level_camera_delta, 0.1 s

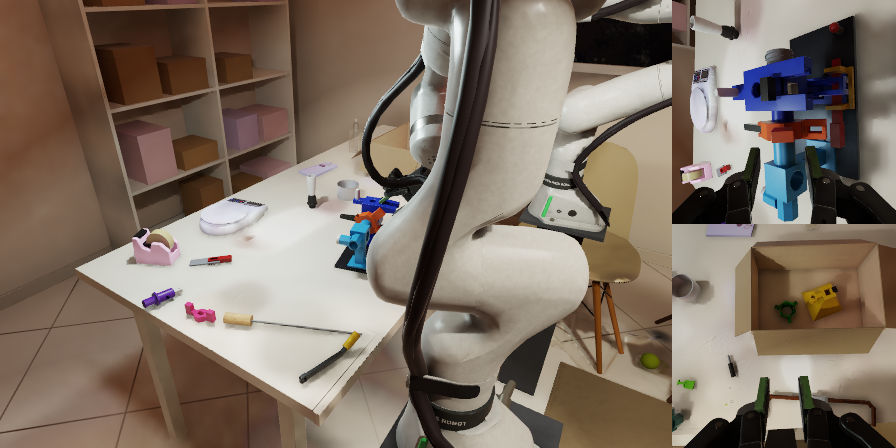R 439 233 1479, -41 86 30, 58 -1 82, 24. L 135 473 962, -49 69 54, 68 69 -26, 38. Camera 642, 0 48 88, 100 1 0

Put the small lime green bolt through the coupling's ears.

R499503498499499499499 L500500500500500500501
